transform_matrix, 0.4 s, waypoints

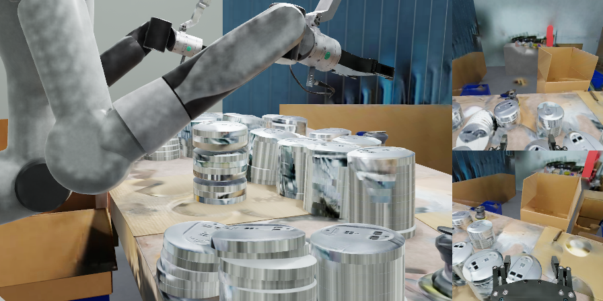R 564 -311 332, 92 29 -26, 30 -95 2, 69. L 564 231 332, 95 -13 -28, -14 -99 -1, 69. Camera -79 -1098 385, 40 90 -20, 91 -40 0
right matrix: 0.241 0.304 0.922 0.564 0.093 -0.953 0.289 -0.311 0.966 0.016 -0.258 0.332; gripper: 0.069
left matrix: 0.280 -0.138 0.950 0.564 -0.052 -0.990 -0.128 0.231 0.959 -0.013 -0.284 0.332; gripper: 0.069

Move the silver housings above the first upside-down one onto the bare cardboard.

right matrix: 0.290 0.500 0.816 0.543 0.263 -0.861 0.435 -0.264 0.920 0.088 -0.382 0.322
left matrix: 0.361 -0.315 0.878 0.539 -0.186 -0.947 -0.263 0.221 0.914 -0.069 -0.400 0.318
